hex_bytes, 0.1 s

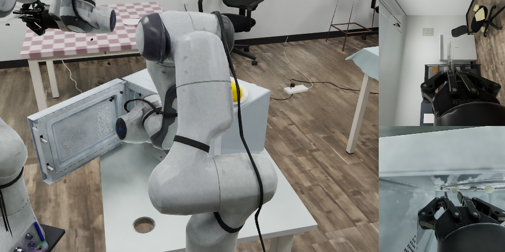R 21 781 1261, 68 41 61, -67 1 74, 37. L -564 374 1337, -96 1 28, 1 100 0, 9. Camera 852, 0 52 86, 100 0 0

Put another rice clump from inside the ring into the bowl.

800800800800800800949800800800800800800FFD
